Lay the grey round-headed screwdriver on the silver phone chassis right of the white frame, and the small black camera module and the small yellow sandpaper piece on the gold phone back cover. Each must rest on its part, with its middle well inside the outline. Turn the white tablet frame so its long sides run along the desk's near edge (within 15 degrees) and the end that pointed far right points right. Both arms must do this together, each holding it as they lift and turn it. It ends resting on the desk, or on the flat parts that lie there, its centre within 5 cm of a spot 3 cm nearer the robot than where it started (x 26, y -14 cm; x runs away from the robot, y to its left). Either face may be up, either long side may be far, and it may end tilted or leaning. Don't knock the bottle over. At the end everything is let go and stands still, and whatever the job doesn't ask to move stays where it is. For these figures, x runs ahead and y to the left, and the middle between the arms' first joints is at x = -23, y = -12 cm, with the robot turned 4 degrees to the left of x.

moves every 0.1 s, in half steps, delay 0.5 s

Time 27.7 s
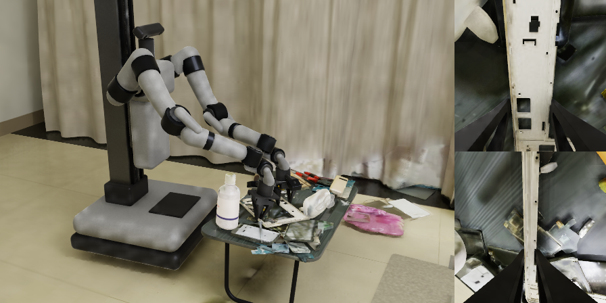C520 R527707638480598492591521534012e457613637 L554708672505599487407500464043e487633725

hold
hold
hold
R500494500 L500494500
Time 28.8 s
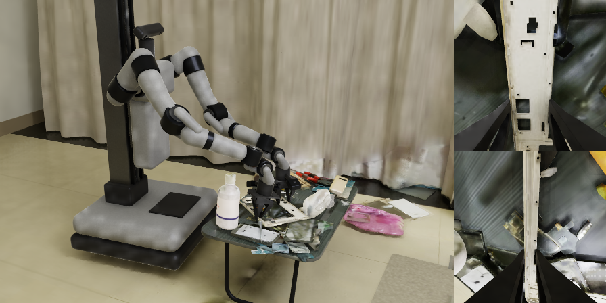C520 R527706639481598493591521536012e457612636 L553707672504599487406500465041e488633726

R468492546501544502490 L506494500500542500490
R470494547500544500490e492490495 L506494500500542500490
R471498544500544500490e495494498 L502498493500542500490
R476498539500542500490 L500500489500540500490
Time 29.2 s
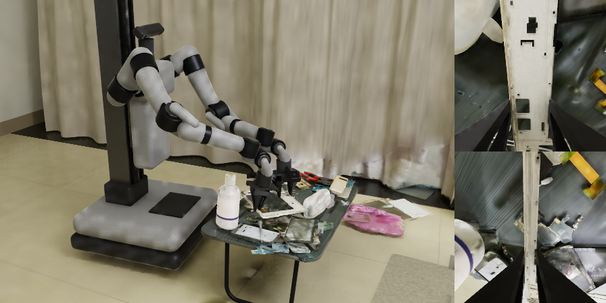C520 R525699642480598494594521526012e454609632 L555700673504599487403501474041e490633731

R477502525499538498490 L496502478500538500490
R473510518500536500490 L488510472500536500490
R473518508500534500490 L482520468501532502490
R474522503500532500490 L481522466501528502490
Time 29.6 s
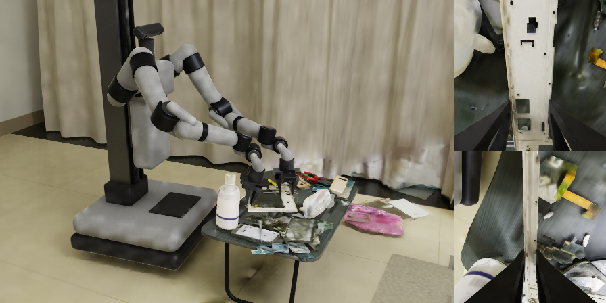C520 R518698652478598500598522497012e451608630 L555699672499599486400500504041e493631736

R484524497499522498490 L490522472502520499490
R494524496499514498490 L495522481499512498490
R501522496499508498490 L500520489
R503524497 L501522496
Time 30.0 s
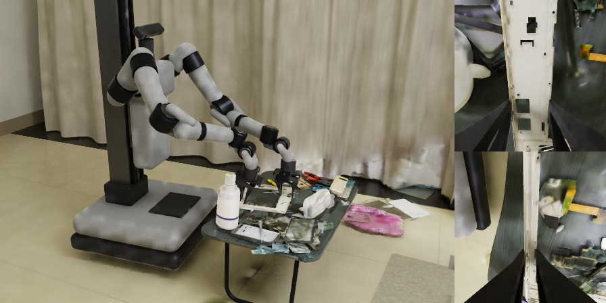C520 R513698658480598506594521472012e449609630 L555700668496599486405500531041e494629736

R505518496 L502518499
R503512497 L503512501
R504504494 L504504499
R504502494
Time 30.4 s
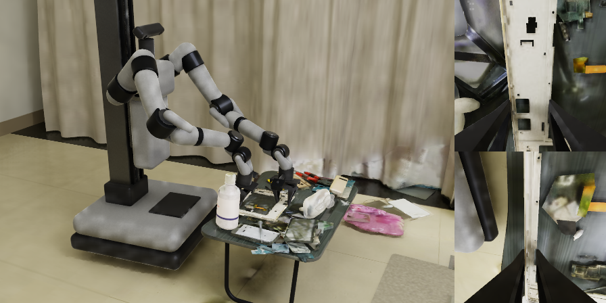C520 R509703659481598508589521460012e447614629 L552705663493599487410500543041e494627731

R505500496
R505500496
R504500494
R502500495
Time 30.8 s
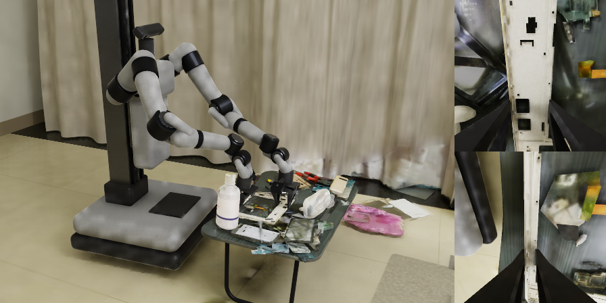C520 R509706659480598509589521460012e447615630 L552708663494599487410500543041e493627729

R503500497
hold
hold
hold
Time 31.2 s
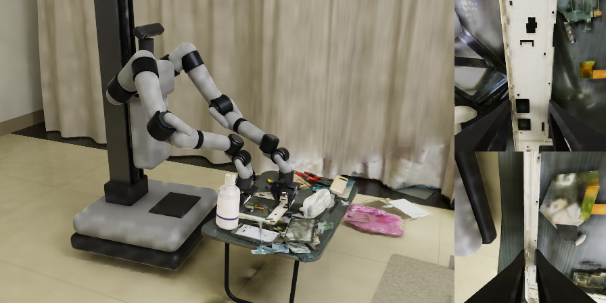C520 R509706659481598509589521459012e447616630 L552708663494599487410500543041e493626729

R501500497500500500514 L498502501500500500514
R499500498500500500511 L498502501500500500510
R498500501500500500509 L500500500500500500507
R497500503 L499498496
R497502503 L499498496
R497502503
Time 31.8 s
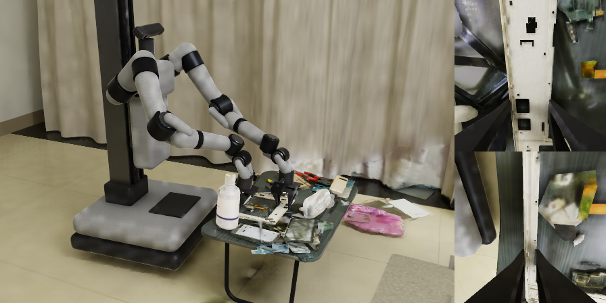C520 R510706659481598509589521459012e447616630 L552708663494599487410501543042e493626729

R499490503 L499486496
R498478501 L499476496
R496452501 L498454507504500499500
R495432498 L499442522508498499500
R489416500 L503432548517498494500
R485412501 L506430570524500489500
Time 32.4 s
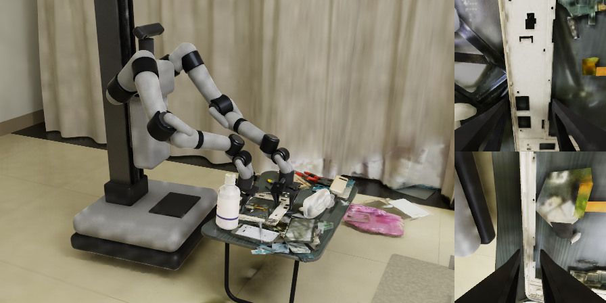C520 R510706659481598508589520459021e447615630 L553708664495599487410501543050e493627730

R485432499 L503442571524500489500
R489454498 L505450566522498490500
R489482498 L503464544514500493500e522450530
R491494499 L503474526509500495500e519448517
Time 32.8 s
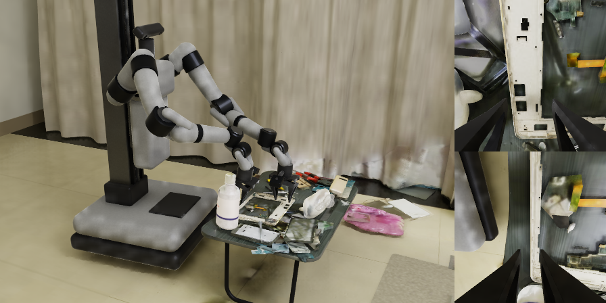C520 R510696660483598508589519459021e447610628 L551699666496600492410500543050e495627736

R492498501 L509482514
R491500499 L509492507
R492500501
R494498500 L497504503
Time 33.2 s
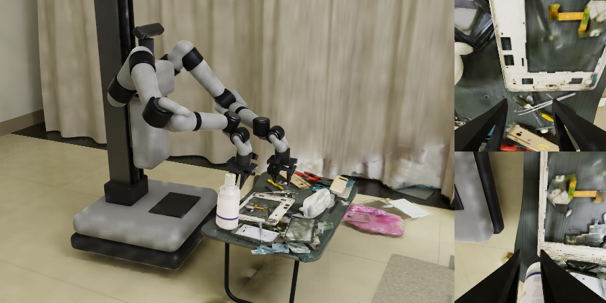C520 R509684660483598508589519459021e445603625 L551688678502600506410499543050e498623746

R496498501 L497502503
L499502503
hold
hold
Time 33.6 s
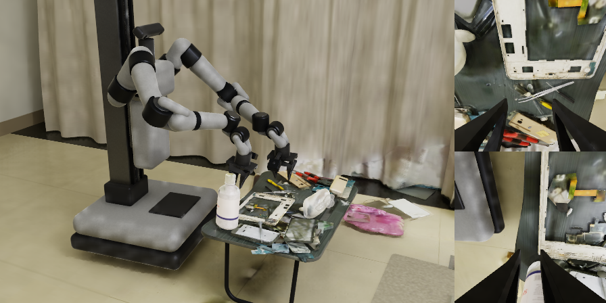C520 R509684660483598508589519459021e445603625 L552685680505599509410501543050e501617747

hold
hold
hold
hold
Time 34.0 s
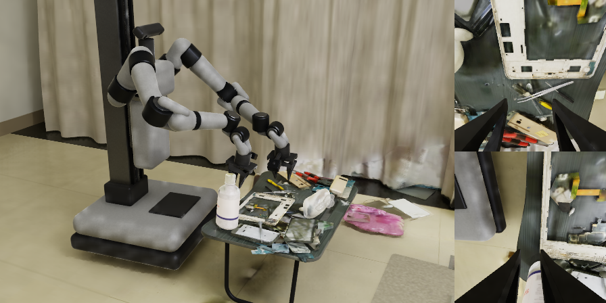C520 R508684660482598508589520459021e445602625 L552685681505599509409500542050e501617747

hold
hold
hold
hold
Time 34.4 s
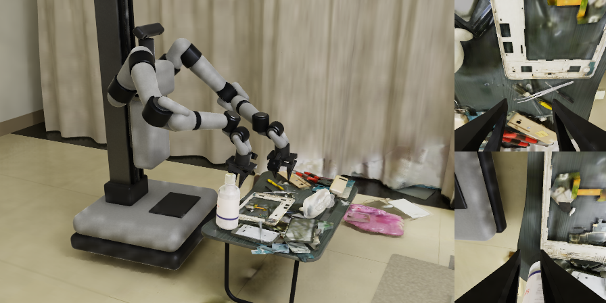C520 R508684660482598508589520459021e445602625 L552685681505599509409500542050e501617747

hold
hold
hold
hold
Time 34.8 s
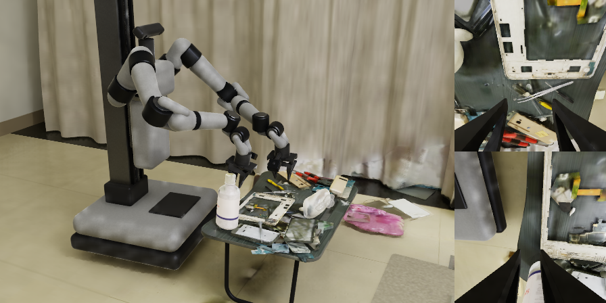C520 R508684660482598508589520459021e445602625 L552685681505599509409500542050e501617747

done
